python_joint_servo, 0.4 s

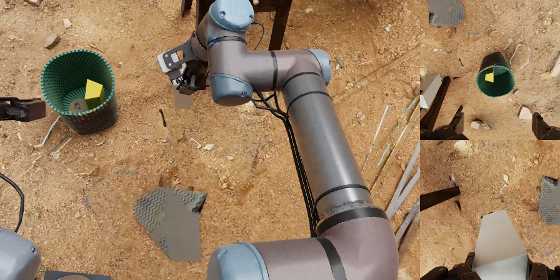R joints 99 -70 93 -116 -73 -79, 573 54 401, 0 29 -96, -100 0 0, 60. L joints 73 -126 112 -101 -81 -16, 371 329 653, 47 2 -88, -4 100 0, 88. Camera 152 16 1307, 28 -5 -96, 9 -99 8
right.servo_j([1.736, -1.222, 1.623, -2.016, -1.283, -1.378])
right.gripper.move(0.060)
left.servo_j([1.277, -2.202, 1.948, -1.771, -1.418, -0.280])
left.gripper.move(0.088)

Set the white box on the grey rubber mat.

right.servo_j([1.513, -1.487, 2.039, -2.092, -1.293, -1.610])
right.gripper.move(0.020)
